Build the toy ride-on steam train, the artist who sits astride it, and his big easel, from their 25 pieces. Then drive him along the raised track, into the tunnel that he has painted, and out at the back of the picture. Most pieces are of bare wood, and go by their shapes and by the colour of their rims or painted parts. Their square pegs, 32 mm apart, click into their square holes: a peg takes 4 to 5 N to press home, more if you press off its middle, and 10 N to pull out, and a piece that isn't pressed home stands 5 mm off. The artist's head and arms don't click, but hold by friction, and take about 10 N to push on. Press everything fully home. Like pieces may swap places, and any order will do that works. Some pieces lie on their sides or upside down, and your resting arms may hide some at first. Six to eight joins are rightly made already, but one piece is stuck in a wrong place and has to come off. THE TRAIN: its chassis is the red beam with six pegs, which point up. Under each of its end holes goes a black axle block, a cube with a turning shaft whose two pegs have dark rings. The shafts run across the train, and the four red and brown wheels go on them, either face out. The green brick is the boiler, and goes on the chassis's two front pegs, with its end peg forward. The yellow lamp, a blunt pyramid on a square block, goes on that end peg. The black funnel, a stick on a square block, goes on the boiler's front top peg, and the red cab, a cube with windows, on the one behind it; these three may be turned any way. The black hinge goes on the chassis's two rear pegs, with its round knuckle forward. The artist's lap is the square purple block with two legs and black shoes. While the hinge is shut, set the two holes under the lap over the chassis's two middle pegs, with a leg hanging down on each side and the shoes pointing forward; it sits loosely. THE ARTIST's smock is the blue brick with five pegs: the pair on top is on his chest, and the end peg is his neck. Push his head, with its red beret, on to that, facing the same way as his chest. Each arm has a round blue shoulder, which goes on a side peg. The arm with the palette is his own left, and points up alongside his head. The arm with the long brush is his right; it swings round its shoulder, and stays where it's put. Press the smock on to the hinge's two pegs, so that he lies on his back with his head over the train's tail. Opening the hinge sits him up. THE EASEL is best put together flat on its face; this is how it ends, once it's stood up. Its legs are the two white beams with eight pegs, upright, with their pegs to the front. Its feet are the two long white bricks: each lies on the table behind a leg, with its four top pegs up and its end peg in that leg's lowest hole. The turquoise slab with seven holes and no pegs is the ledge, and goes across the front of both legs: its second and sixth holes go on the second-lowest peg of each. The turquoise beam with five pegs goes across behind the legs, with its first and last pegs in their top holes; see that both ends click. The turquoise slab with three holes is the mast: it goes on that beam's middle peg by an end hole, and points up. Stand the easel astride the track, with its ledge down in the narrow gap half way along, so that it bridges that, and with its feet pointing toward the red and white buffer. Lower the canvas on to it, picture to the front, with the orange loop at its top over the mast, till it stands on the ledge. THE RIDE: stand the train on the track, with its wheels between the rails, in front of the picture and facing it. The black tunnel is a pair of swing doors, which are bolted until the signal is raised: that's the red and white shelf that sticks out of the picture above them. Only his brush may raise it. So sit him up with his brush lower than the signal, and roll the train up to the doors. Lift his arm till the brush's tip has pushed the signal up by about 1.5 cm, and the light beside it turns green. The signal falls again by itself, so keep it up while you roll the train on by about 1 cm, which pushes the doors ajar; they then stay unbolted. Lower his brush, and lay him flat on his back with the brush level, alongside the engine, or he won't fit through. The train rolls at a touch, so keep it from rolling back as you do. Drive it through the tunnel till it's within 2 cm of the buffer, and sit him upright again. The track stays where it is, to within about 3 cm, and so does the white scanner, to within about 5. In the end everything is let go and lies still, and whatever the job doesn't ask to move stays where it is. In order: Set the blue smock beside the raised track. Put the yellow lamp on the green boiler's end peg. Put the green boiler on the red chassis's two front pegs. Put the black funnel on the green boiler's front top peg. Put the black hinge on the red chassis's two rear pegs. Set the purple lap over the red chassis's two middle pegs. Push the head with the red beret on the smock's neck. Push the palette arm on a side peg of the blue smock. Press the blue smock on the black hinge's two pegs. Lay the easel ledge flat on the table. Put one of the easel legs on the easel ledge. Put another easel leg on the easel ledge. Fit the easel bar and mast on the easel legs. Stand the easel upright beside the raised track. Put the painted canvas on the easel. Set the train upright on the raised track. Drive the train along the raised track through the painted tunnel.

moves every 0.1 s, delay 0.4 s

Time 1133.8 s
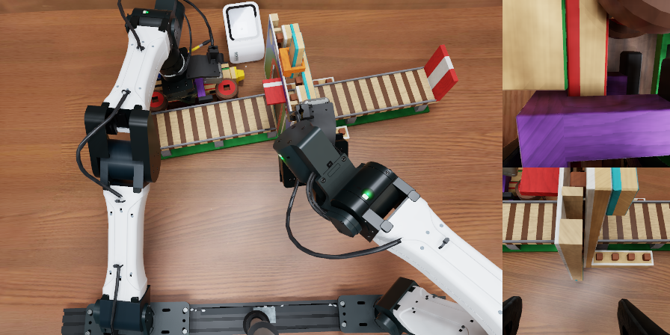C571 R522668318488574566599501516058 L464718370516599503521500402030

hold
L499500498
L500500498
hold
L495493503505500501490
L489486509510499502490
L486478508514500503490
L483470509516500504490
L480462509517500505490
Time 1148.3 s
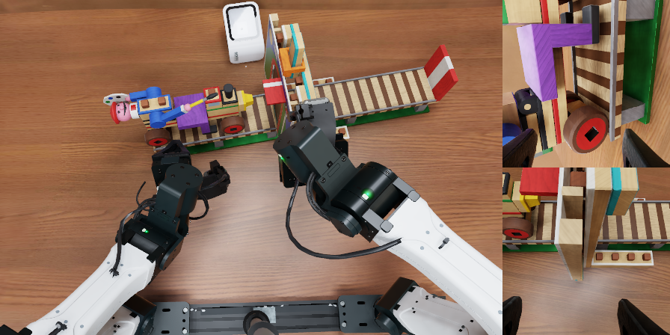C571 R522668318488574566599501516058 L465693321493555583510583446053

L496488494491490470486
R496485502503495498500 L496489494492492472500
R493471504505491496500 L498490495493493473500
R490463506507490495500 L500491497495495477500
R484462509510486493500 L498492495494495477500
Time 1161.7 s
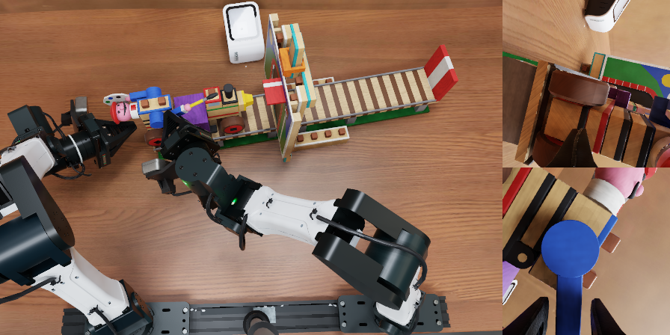C571 R463680336452518586451414490021 L440700339578532554518406529000

R500500500500501500495
R500500500500500500495
R499500500500500501504
hold
hold
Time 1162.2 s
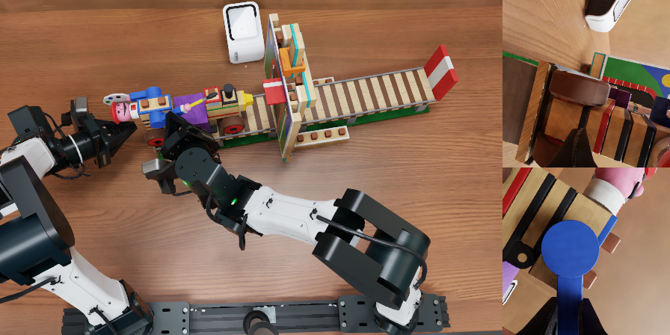C571 R463680336452518586451414490013 L440700339578532554518406529000

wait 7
R507504500499500507500
R513508501497500513500
R518511501495500518500
R521511502494500520500
R521511502493500521500
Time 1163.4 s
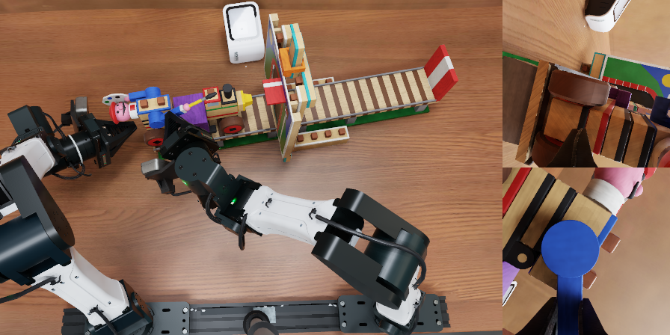C571 R463680337451516586452413490013 L440700339578532554518406529000

R522512502493500521500
R521512502493499521500
R521512502493499522500
R519510502494499515500
R518507501495500508500
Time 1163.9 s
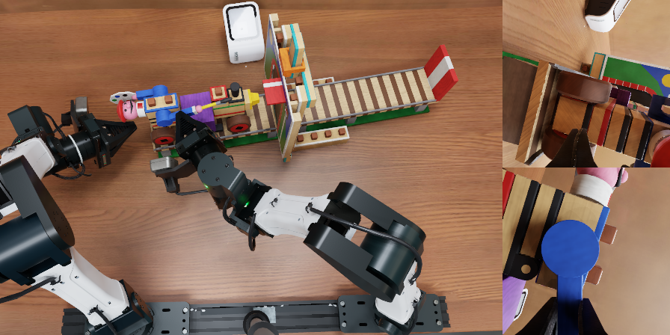C571 R468683338448506585478403493013 L440700339578532554518406529000

R517506501496500502500
R518505500497500500500
R521503503498503499500 L503500501
R525500505499505497500 L505500501
R527498508499508496500 L507500502
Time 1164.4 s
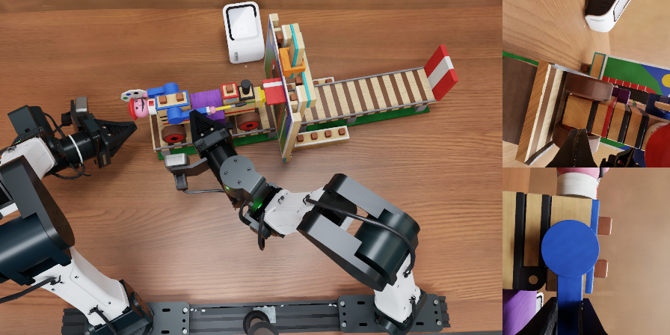C571 R473684339447500585497400498013 L440700339578532554518406529000

R530496510500510496500 L507498502
R532494511500511495500 L507497503
R534493511501512493500 L507496503
R537492511501511490500 L506494503
R539491510502510488500 L505493503
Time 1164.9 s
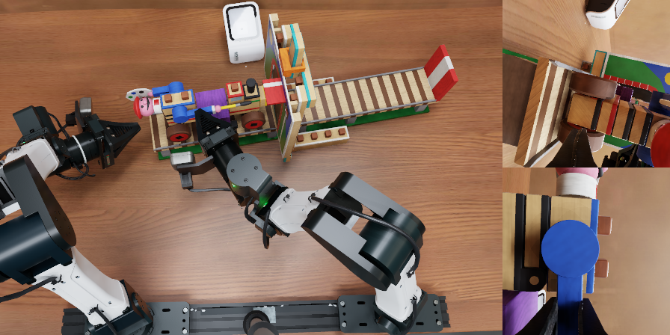C571 R475684340447500585497400499013 L442701339579531553518406529000

R543493510502510486500 L505491504
R545496510502510485500 L505489504502498502500
R545502510502510484500 L505488504502498502500
R544508509502510484500 L505489504502498502500
R542514509501509486500 L505489505
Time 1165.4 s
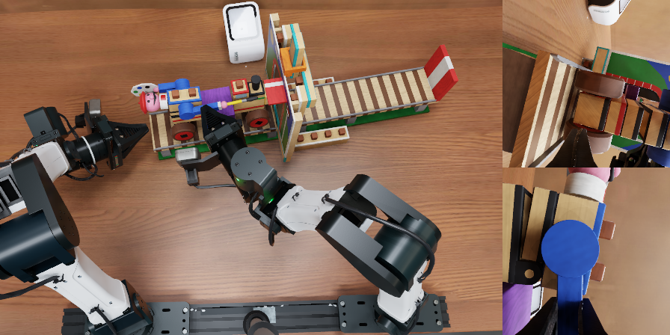C571 R479682341448504585489401499013 L446703339580531552517406531000

R540519508500509488500 L505489504
R535518507499509490500 L505489505
R530517506499509491500 L505489505502498502500
R522513503499506492500 L503489505
R516510500499504493500 L501489504502498502500
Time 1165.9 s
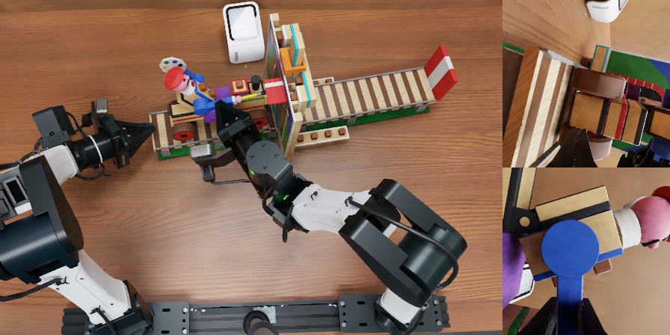C571 R487681343449506586481402496013 L449703340580531552517406530000

R512509499500503494500 L500488504502498502500
R510508498500501494500 L500488504503498502500
R507507497500500494500 L500488504503498502500
R505507495500499495500 L499488504503498502500
R504506495500499495500 L499488504503498503500
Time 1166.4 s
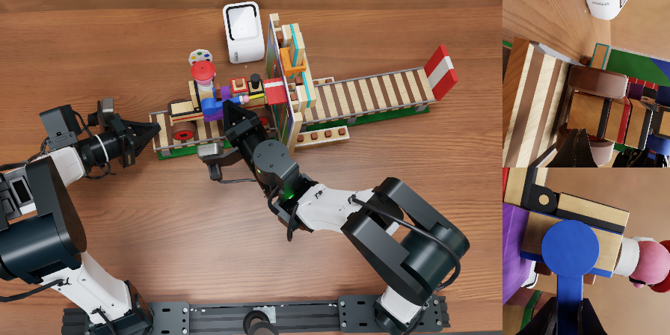C571 R489682343451507587479402496013 L452703340580531551516406531000

R504507495499499495500 L498488505503498503500
R505507495499499495500 L498488505504498503500
R505506495499499495500 L497488504504498503500
R505506495499499495500 L497489504503498503500
R505506496499500495500 L497489504503498503500
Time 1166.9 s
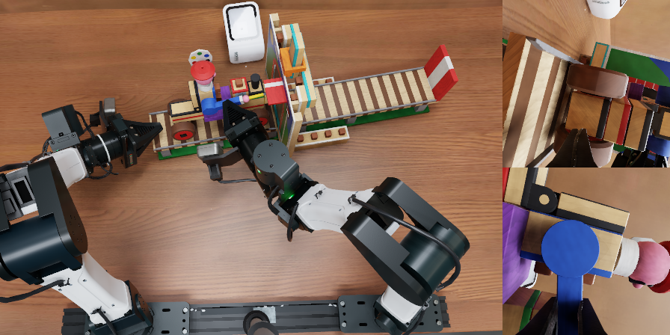C571 R489682343451507587478402496013 L453703340580531551516406532000

R505506496499500496500 L497489504503498503500
R505506496499499496500 L497488504504498502500
R505506495499499495500 L497488504503499502500
R505506495499499495500 L497488503503499502500
R505506496499500495500 L497488504504499502500
R505506496499500496500 L497487505505499503500
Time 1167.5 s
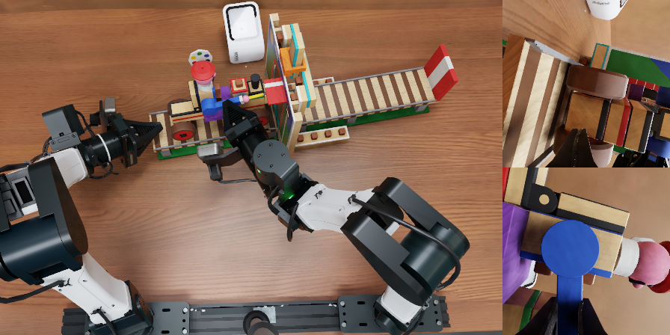C571 R489682343451507587478402496013 L453703340580531552516406531000

R505506496499499496500 L497487505505499503500
R505506495499499496500 L497487505505499503500
R505506495499499496500 L497487505505499503500
R505506496499500495500 L497487505505499503500
R505507496499500495500 L497487505505499503500
R505506496499500496500 L497489505504499502500
R505506495499499496500 L497493504502499502500
R504506495499499496500 L498497503
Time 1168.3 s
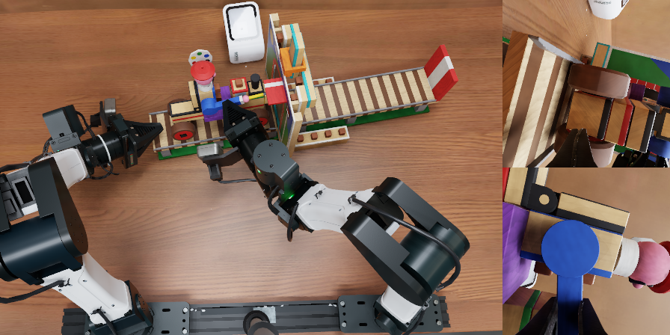C571 R489682343451507587478402496013 L453703340580531552516407532000

R505506495499499496500 L498497503
R505506496499499496500 L498497502
R505506496499500496500 L499497502
R505506496499500496500 L499497502
R505506496499500496500 L499497502
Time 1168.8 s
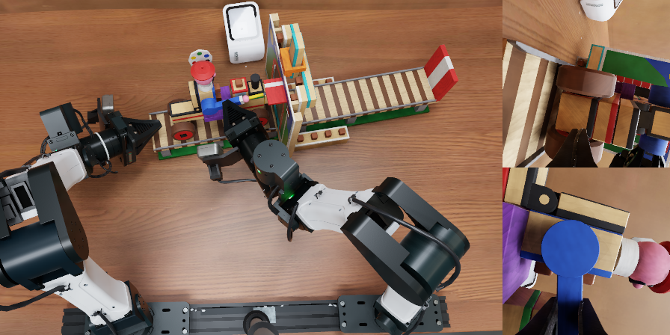C571 R489682343451507587478402496013 L452701341579531553517406529000

R505507495499499496500 L499497502
R505506495499499496500 L495483501502501505500
R505506495499499496500 L491468500503503510500
R505506496499500496500 L488456506510506519500
R505506496499500496500 L487453513517509525500
R505506496499500496500 L489459512517510528500
R505506496499499496500 L491466510515510529500
R505506495499499496500 L496467510514511529500
R505506496499500497500 L498466510514511529500
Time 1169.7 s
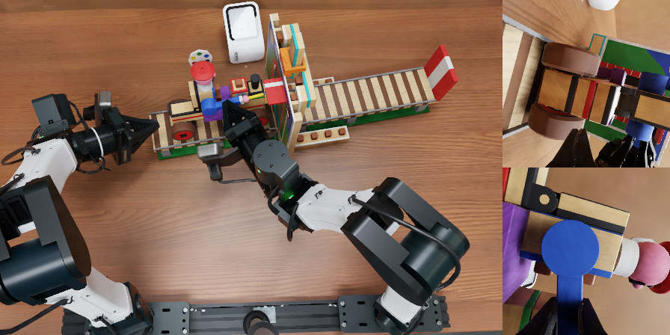C571 R489682343450507587478403496013 L452690339578541547528409532000

R505505497499500497500 L499466510513510529500
R505505498499501497500 L500467509511510529500
R505505497 L503467510510509528500
R505505498 L504467511510509528500
R505505498 L506468510510509528500
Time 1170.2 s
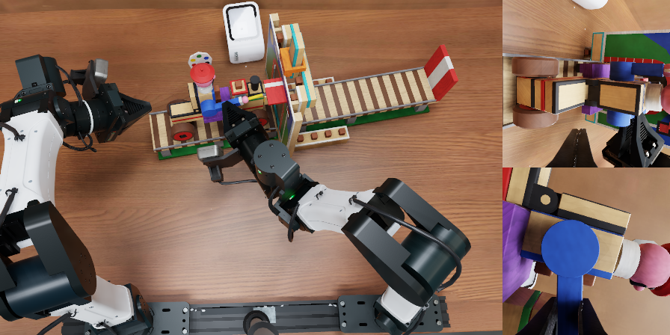C571 R489682343450508586477403495013 L453677340569559542559421515000

R505505498 L507467510510508528500
R505505498 L509468511509508528500
R505505498 L511470512508507527500
R505505498 L512475515508507527500
R505504499 L512483516506506527500
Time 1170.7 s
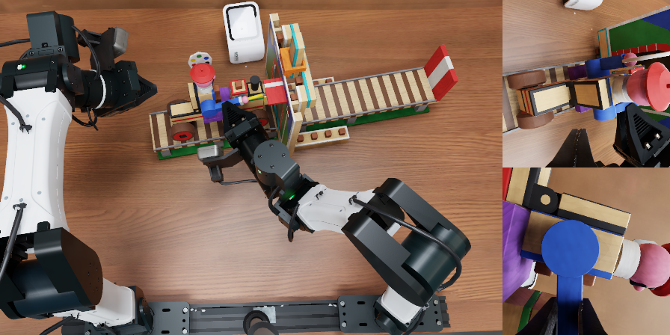C571 R489682343449508586477403495013 L459664342553575539582443497000

R504504500 L513491517504505528500
R503503500 L513494517505505528500
R503503500 L512501517505504525500
R503503500 L509507516504502521500
R503503500 L504510514503500517500
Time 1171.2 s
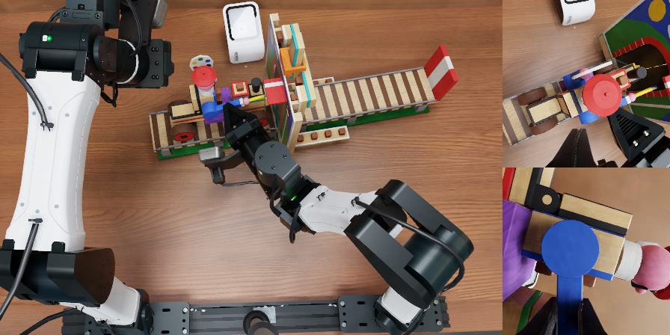C571 R489683342449509586475403495013 L469650344534585541594472479000

R503503500 L501513512501499512500
R503503501 L500513511501498508500
R503503501 L500513510500498505500
R503503501 L502516509499498504500
R503503501 L502519507497498504500
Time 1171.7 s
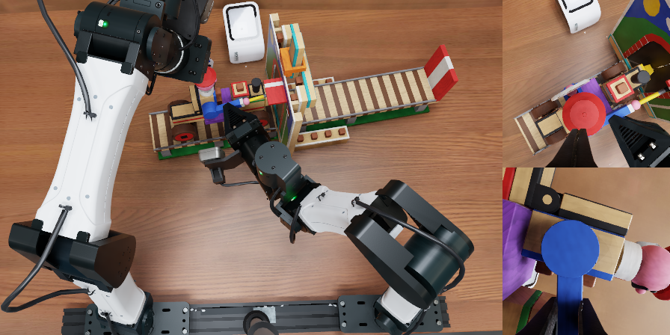C571 R489683342449509586475403495013 L477650347518588544596495471000

R503503501 L503520506497497503500
R503503501 L503520506497497503500
R503503501 L500519506497497503500
R503503501 L498515505497497502500
R503503501 L497513505497497502500
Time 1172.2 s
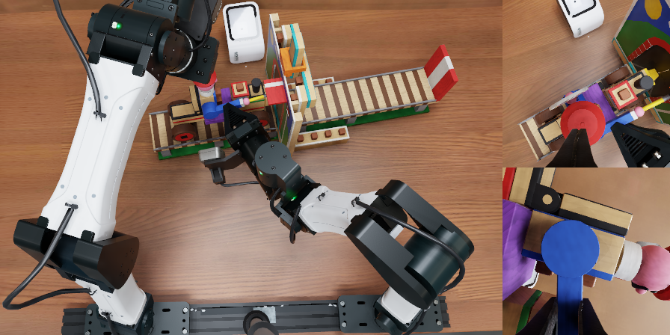C571 R489683342449509586475403495013 L479651348517587546595498470000

R503503501 L497512505497497502500
R503503501 L497512505498497502500
R502503501 L497512505498497502500
R502503501 L497512505497497502500
R502503501 L497511505498497502500
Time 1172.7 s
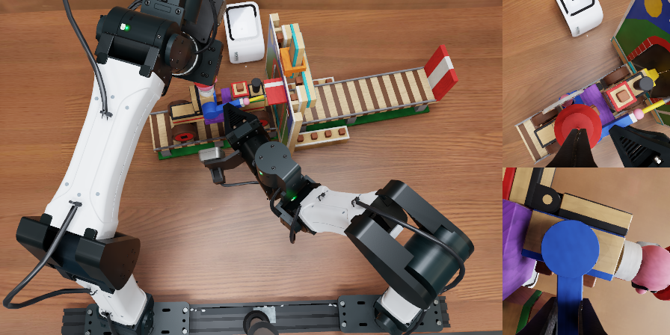C571 R489683342449509586475403495013 L480653348516587546595498470000

R502503501 L497510505498497502500
R502503501 L497510505498497502500
R503503501 L497510505498497502500
R502503501 L497510505498497502500
R502503501 L497510505498497502500
R502503501 L497510505498497502500
R502503501 L498510504498498502500
R502502501 L499509504498498502500
R502502501 L499506502
R502502501 L500504501
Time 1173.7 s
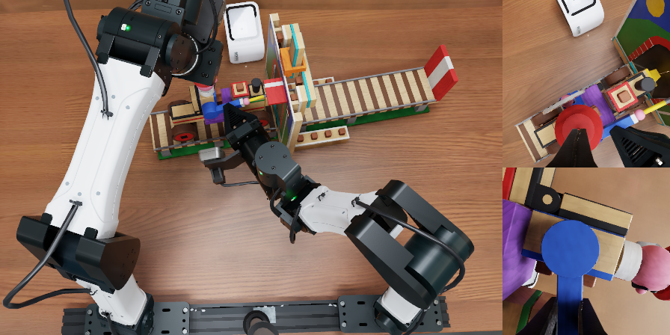C571 R489683342449509586475403495013 L479654349515588546596499471000

R502502501 L500502501
R502502501 L500502501
R502502501 L501502501
R502502501 L501502501
R502502501 L501502501
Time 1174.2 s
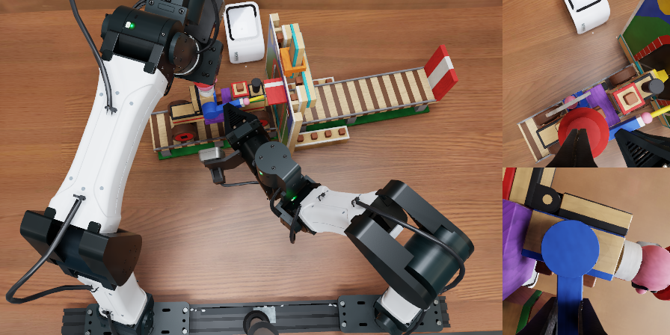C571 R489683342449509586475403495013 L479655349513588545596500473000

R502502501 L501502500
R502502501
R502502501
R502502501
R502502501
R502502501 L500507499
R502502501 L500513498500501500500
R502502501 L500516495
R502502501 L500511492
R502502501 L498509489499501500500
R502502501 L497515487495501502500
R502502501 L496522485492501503500
R502502501 L495530484489501504500
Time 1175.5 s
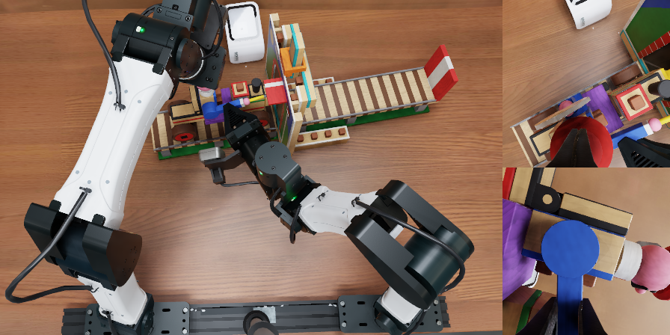C571 R489683342449509586475403495013 L480662350513589544596500473000

R502502501 L495536483486501504500
R502502501 L495541481484501505500
R502502501 L495545481483501505500
R502502501 L494547480482501505500
R502502501 L494549480481501506500
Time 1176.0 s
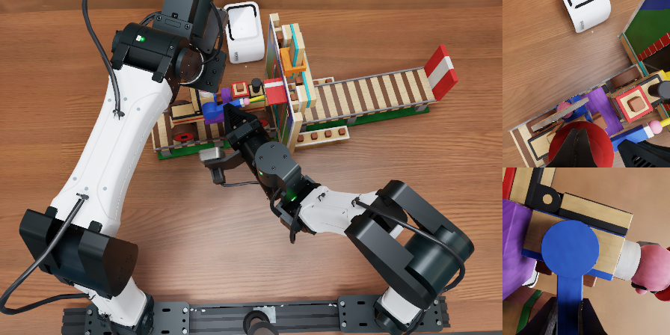C571 R489683342449509586475403495013 L480662350513588546596500473000

R502502501 L494552479480501506500
R502502501 L494554479479501506500
R502502501 L494557478478501506500
R502502501 L494558478478501507500
R502502501 L494558477478501507500
R502502501 L494558477478501507500
R502502501 L494558478478501506500
R502502501 L494558478478501506500
R502502501 L494558479478501506500
R502502501 L494558479479501506500
R502502501 L494558479479501506500
R502502501 L494558479478501506500
R502502501 L494558479478501507500
R502502501 L494558479478501507500
R502502501 L494558479478501506500
R502502501 L494558479478501506500
R502502501 L494558479478501506500
R502502501 L494558479478501507500
R502502501 L495542483484501505500
R502502501 L496526487490501503500
R502502501 L498510491495501501500
R502502501 L499495494500501500500
R502502501 L498484493
R502502501 L498470493
R502502501 L499472495
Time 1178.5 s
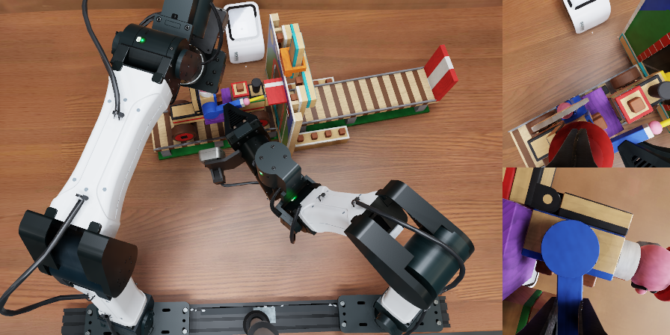C571 R489683342449509586475403495013 L480662350514587547596500473000

R502502501 L502480504503501498500
R502502501 L502491502
R502502501 L501494501
R502502501 L501492501
R502502501 L501491500
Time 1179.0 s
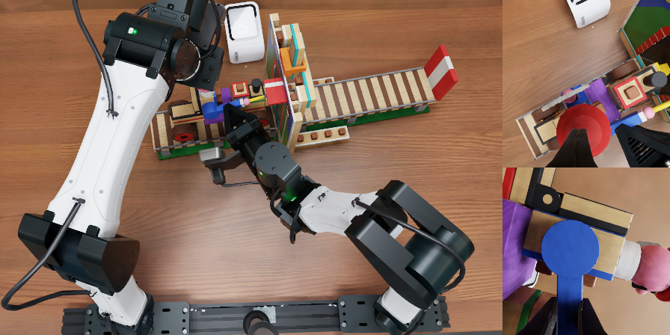C571 R489683342449509586475403495013 L479657348513589544596500473000

R502502501 L501491500
R502502501 L501491500
R502502501 L501491500
R502502501 L501491500
R502502501 L501491500
R502502501 L501491500
R502502501 L501492500
R502502501 L500495500
R502502501 L500497500
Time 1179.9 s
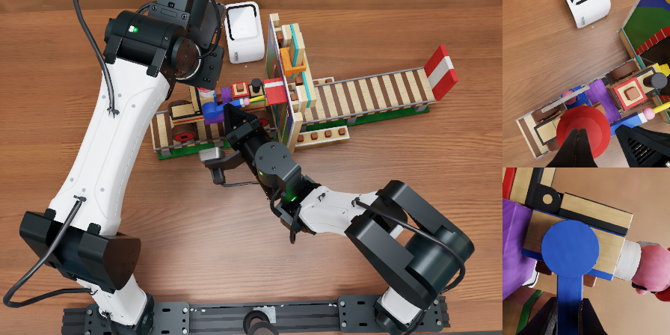C571 R489683342449509586475403495013 L479657348512589544596500473000

R502502501
R502502501
R502502501
R502502501
R502502501
R502502501
R502502501
R502502501
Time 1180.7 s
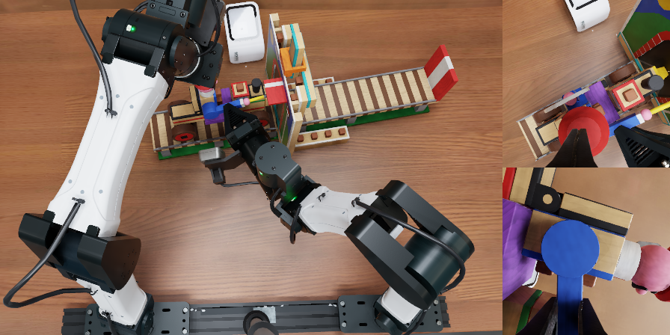C571 R489683342449509586475403495013 L479655348513589545596500473000

R501500501501500496500
R500498500501500493500
R499495500503500490500
R498493501503500489500
R498492501504500488500
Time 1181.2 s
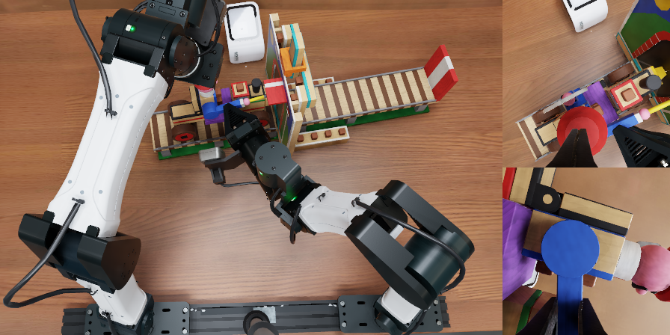C571 R489683342449509586475403495013 L479655348513588545596500472000

R497491501505500488500
R497490501505500488500
R496489501505500488500
R497490501505500491500
R497491502505500494500
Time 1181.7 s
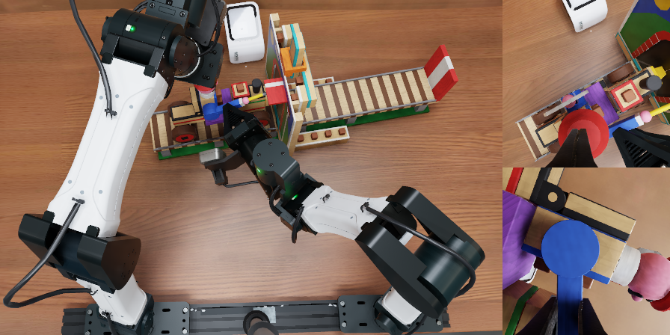C571 R489681341450514585463407493013 L479655348514588545596500472000

R494492500503498497500
R493492500502498499500
R493492500502497500500
R492493500502497500500
R492493500502497500500
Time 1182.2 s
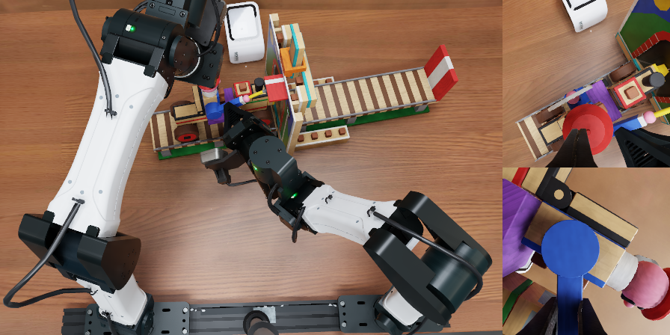C571 R490681342453517587453412492013 L479655348514588545596500472000

R492493500502497500500
R492493500502497501500
R492493500501497501500
R492494500
R492493500501497501500
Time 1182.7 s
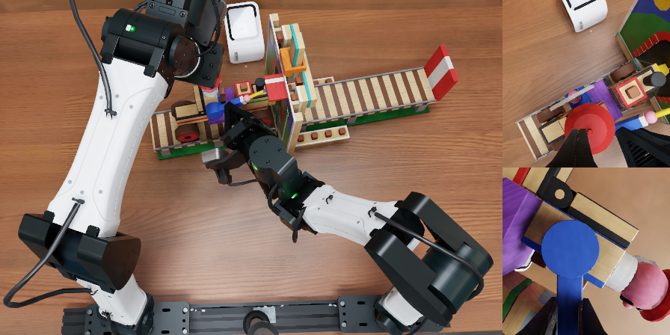C571 R490681342454517587452413491013 L479655348514588545596500472000

R492493500502497501500
R492493500502497501500
R492493500501497501500
R492494500
R492493500502497501500
R492493500502497501500
R492493500501497501500
R492494500
R492493500501497501500
R492493500502497501500
R492493500502497501500
R492493500501497501500
R492494500
R493493500501497501500 L488491500500499499500
R494493500502497501500 L476482500499498497500
R494493500502497501500 L475480502500498496500
R496494500501497501500 L476492503499497489500
R497495500 L480506500495496483500
R498495501501497501500 L479517495493494479500
R499495501501497501500 L480520491493494476500
R500495501 L483520486494494474500
R501495501 L485521485495493473500
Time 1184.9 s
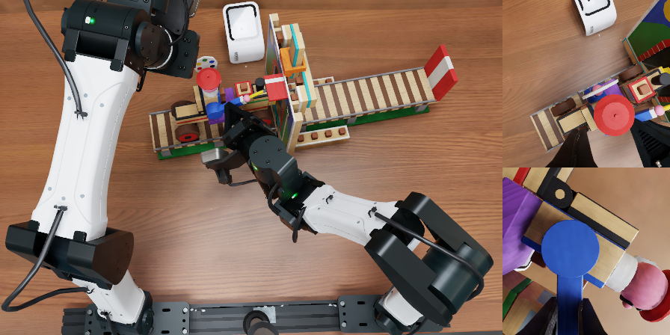C571 R490681342454517587452413491013 L469649348518588545597491478000

R501495500 L488524485494493473500
R501495500 L489526485494493472500
R500495500 L491526486494493472500
R499496500 L492526486494492472500
R498495500 L494524487494492472500
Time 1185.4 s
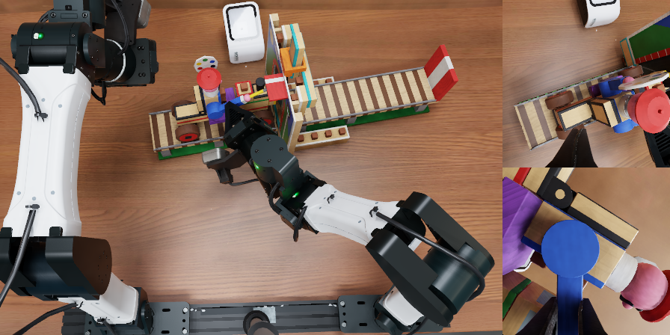C571 R491681342453517586452413491013 L458659346537583542592463491000

R498496500 L495524488494492472500
R497496500 L497524489494492471500
R497496500 L499525490494492471500
R497496500 L501527490493492471500
R497496500 L503529490492492470500
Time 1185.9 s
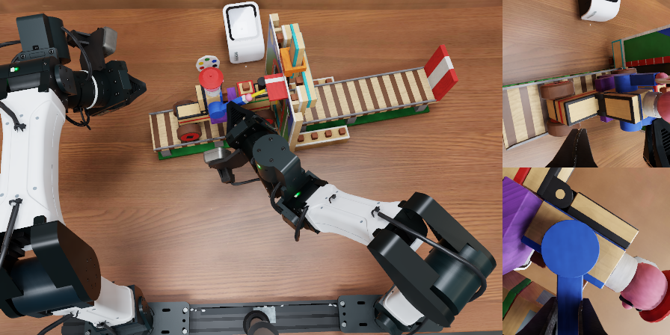C571 R491681342453517587452413491013 L450672344556571543577436506000

R497496500 L505533491491492470500
R497496499 L506536491489492469500
R497496499 L509538490487492469500
R498496499 L510538489486492468500
R498496499 L512536488486495474500
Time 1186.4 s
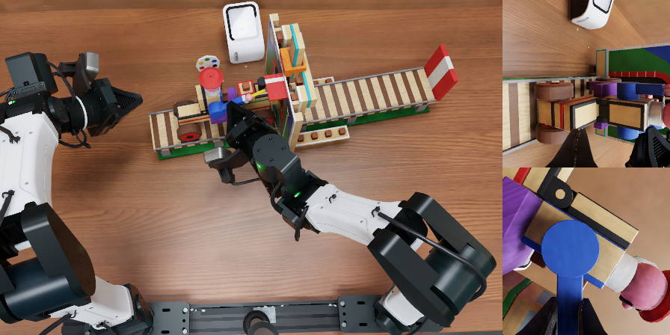C571 R492681342453517586452413491013 L448681344569552551553416513000

R498496499 L513534486486497479500
R498496499 L512528488489498485500
R498496499 L510520489491499489500
R498496499 L513517489491500491500
R498496499 L514515491494501494500
